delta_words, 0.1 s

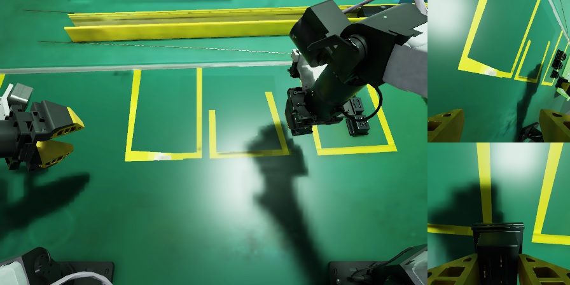R 182 454 244, 0 99 13, 99 -2 15, 27. L -258 413 189, 63 69 36, 59 -72 36, 60. Camera 563, 0 92 39, 100 0 0

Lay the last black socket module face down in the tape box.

R right 30 down 10 near 5 tipnear 2 tipleft 1 close 27 L right 0 tipaway 0 open 1
